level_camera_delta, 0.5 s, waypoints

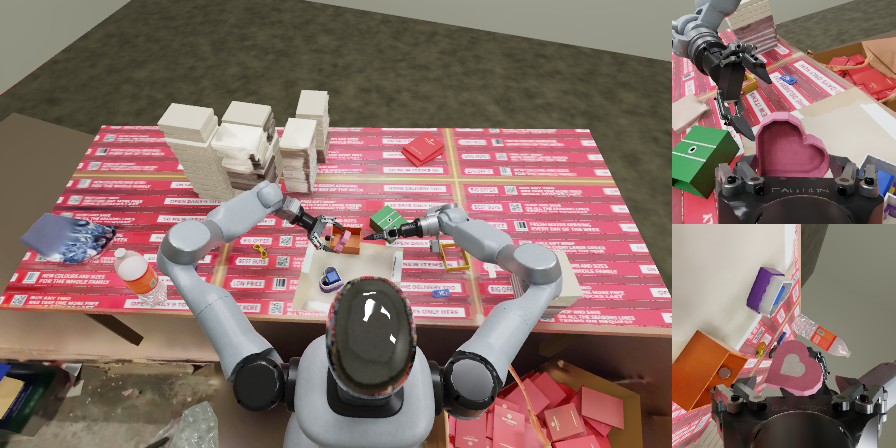R 77 1053 658, -98 15 -12, -7 -84 -53, 90. L -1 1070 654, 79 57 -22, -43 25 -87, 76. Camera 1192, -1 83 56, 100 2 0

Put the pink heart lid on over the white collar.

R515495510486513510501 L541489516493500481459
